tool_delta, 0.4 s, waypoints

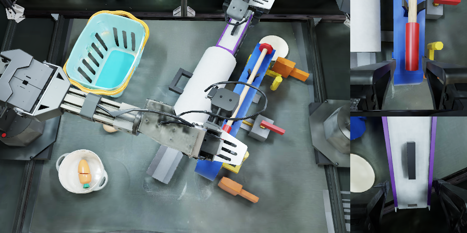R 198 776 626, -7 99 -11, -89 -1 46, 69. L 89 687 194, 29 93 25, 88 -15 -45, 37. Camera 855, -1 93 36, 100 1 0

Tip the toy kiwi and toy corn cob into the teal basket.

R498500514501501500501 L503504484498500500501
